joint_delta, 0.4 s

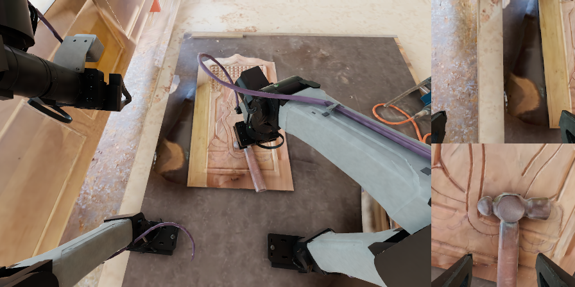R joints 30 95 72 -57 1 10, 289 -65 124, 15 7 -99, 34 -94 -2, 51. L joints 12 75 91 -78 6 12, 282 274 308, 48 0 -88, -1 -100 -1, 90. Camera 60 0 601, 40 7 -91, 9 -100 -4

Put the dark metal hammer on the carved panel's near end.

R504473542403508503501
